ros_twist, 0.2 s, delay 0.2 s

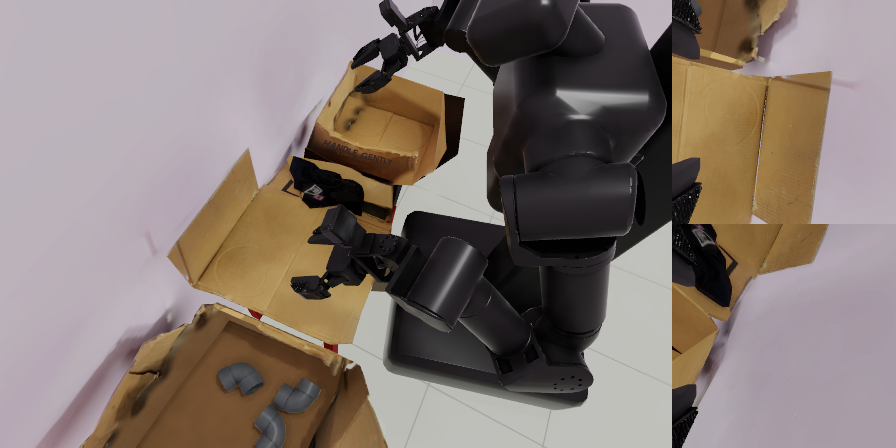R 374 -329 338, 78 22 -58, 29 -96 2, 82. L 378 230 330, 81 -11 -58, -12 -99 2, 82. Camera 231 543 1031, 11 -51 -86, -98 -21 0

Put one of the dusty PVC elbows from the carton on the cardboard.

right_twist: {linear: {x: -0.024, y: 0.033, z: 0.009}, angular: {x: -0.03, y: 0.23, z: -0.12}}
right_gripper: {position: 0.082}
left_twist: {linear: {x: -0.013, y: 0.122, z: -0.022}, angular: {x: 0.01, y: 0.33, z: 0.20}}
left_gripper: {position: 0.082}
